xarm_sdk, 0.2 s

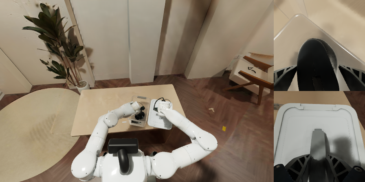R 465 -295 246, 47 -15 -87, -22 -97 4, 24. L 540 -113 36, 21 -26 -94, -88 -48 -6, 70. Camera -129 -52 1206, 65 -2 -76, -1 -100 2
right.set_servo_cartesian([465.3, -295.3, 245.5, 177.1, -29.5, -11.3])
right.set_gripper_position(242)
left.set_servo_cartesian([539.6, -112.6, 36.3, -176.1, -19.4, -62.6])
left.set_gripper_position(701)

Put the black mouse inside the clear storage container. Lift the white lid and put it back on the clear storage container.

right.set_servo_cartesian([465.3, -296.2, 246.1, 177.2, -29.5, -11.5])
right.set_gripper_position(78)
left.set_servo_cartesian([538.8, -113.4, 28.8, -176.2, -19.5, -62.1])
left.set_gripper_position(850)
